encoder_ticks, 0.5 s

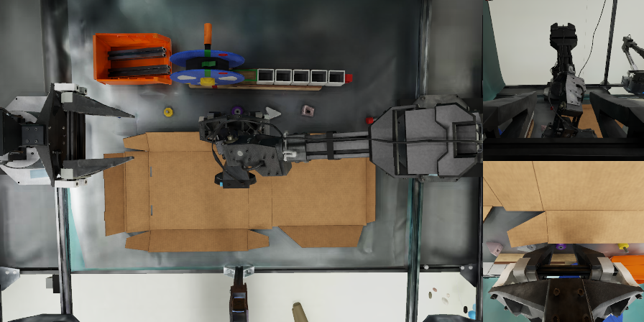R joints 3 35 -5 -25 63 -76, 54 10 23, 38 1 -93, -2 100 1, 44. L joints 0 -55 64 -1 -9 1, -4 177 328, -2 -100 1, -100 2 0, 54. Camera -22 5 864, -3 -1 -100, 0 -100 1
2080,2441,1997,1767,2761,1182,44,2045,1419,2772,2041,1945,2054,54

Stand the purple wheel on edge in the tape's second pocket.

2071,2444,2006,1766,2758,1191,45,2045,1419,2772,2041,1945,2054,54
